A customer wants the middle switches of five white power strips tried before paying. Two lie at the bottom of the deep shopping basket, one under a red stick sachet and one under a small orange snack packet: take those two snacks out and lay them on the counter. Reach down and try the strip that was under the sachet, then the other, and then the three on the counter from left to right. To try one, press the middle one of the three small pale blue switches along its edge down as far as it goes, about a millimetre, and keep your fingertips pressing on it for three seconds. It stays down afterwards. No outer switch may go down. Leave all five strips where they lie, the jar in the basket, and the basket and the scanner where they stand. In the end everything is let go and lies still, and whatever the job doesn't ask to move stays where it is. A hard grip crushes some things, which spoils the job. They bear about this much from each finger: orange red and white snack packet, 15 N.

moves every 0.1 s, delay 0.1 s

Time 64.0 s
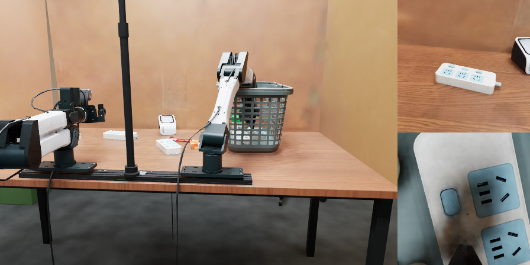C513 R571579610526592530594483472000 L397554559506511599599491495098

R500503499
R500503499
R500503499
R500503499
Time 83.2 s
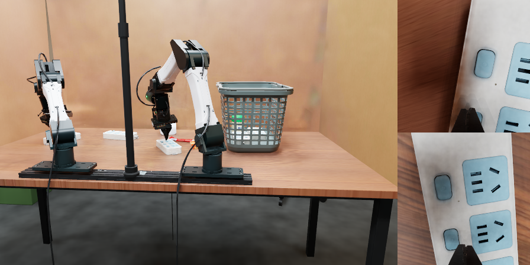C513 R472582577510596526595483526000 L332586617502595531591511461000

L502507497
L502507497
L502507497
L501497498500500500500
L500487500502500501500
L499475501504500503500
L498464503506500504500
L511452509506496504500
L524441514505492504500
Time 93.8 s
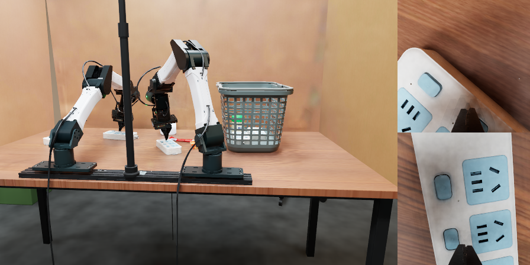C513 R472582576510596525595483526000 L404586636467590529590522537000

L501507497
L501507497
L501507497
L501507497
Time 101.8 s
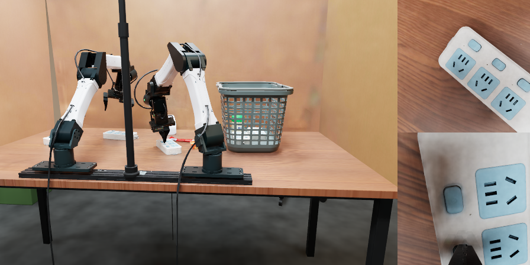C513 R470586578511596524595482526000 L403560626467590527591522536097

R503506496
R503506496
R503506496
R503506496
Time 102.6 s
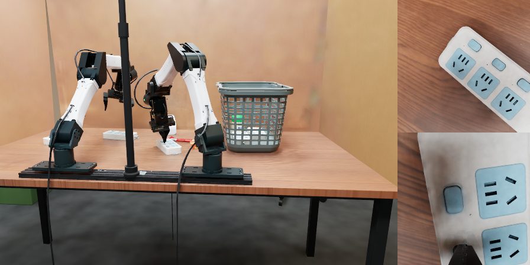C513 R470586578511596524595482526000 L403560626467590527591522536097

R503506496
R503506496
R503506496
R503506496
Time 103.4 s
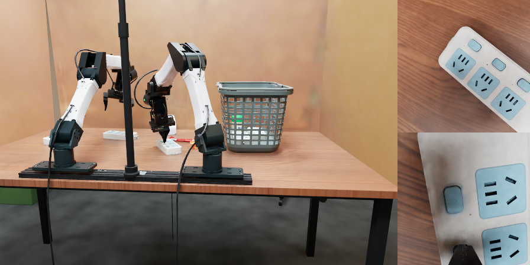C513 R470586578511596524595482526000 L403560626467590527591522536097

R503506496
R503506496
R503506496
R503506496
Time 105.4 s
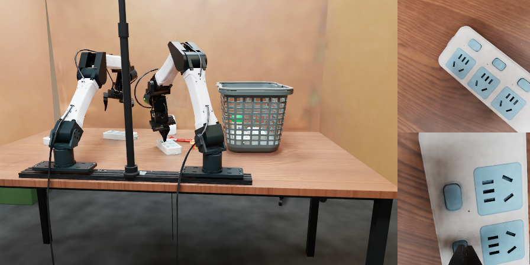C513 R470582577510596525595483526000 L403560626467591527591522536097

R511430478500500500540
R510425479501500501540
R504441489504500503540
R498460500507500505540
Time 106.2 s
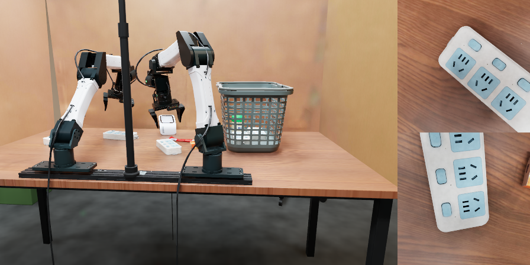C513 R476564568515597519594480527096 L403560626467591527591522536097

R497484502504500503500
R498487501503500503500
R498493501
R500498500
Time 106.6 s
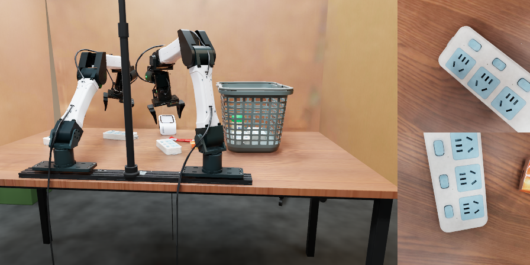C513 R475560569512597523595482527096 L403560626467591527591522536097

hold
hold
hold
hold
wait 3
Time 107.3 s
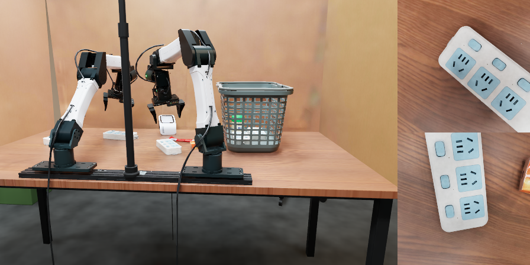C513 R475560568512597523595482527096 L403560626467591527591522536097

hold
hold
hold
hold
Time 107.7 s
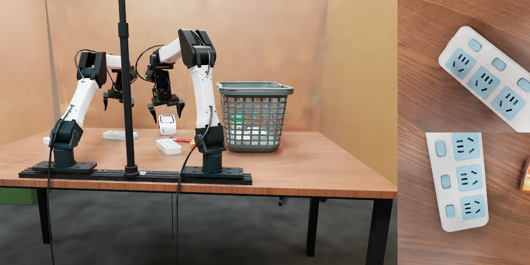C513 R475560568512597523595482527096 L403560626467591527591522536097

hold
hold
hold
hold
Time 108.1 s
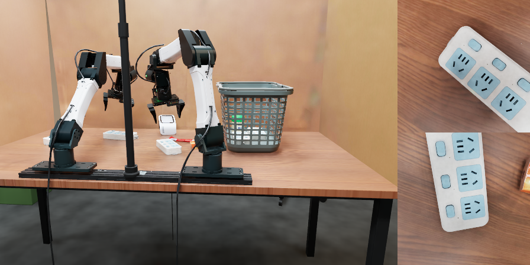C513 R475560568512597523595482527096 L403560626467591527591522536097

done
